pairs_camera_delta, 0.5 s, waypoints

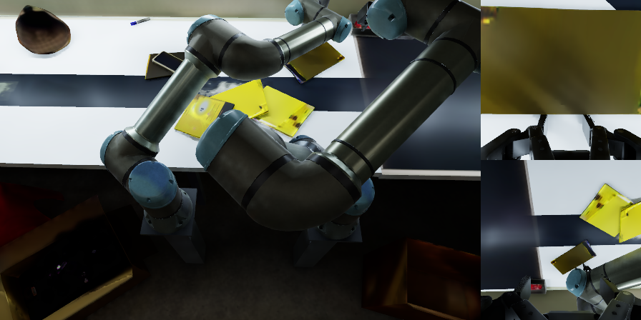R 363 -343 814, 4 2 100, -100 -5 4, 88. L 272 -477 1355, -4 41 91, -81 52 -28, 48. Camera 970, -2 -49 -87

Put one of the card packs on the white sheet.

L: position x=-9 y=-27 z=-25 rotation rx=-0.1 ry=+0.0 rz=+0.2 grip=+1
